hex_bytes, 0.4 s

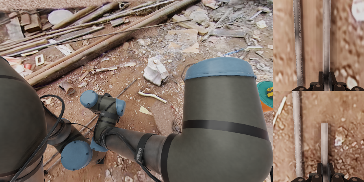R -218 748 157, 0 100 0, 73 0 -69, 12. L -539 747 -185, 0 100 0, 73 0 -69, 12. Camera 776, -1 92 40, 100 2 0

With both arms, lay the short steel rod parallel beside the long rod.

8028048427F57F0800A7C7FD80B846800800800A98
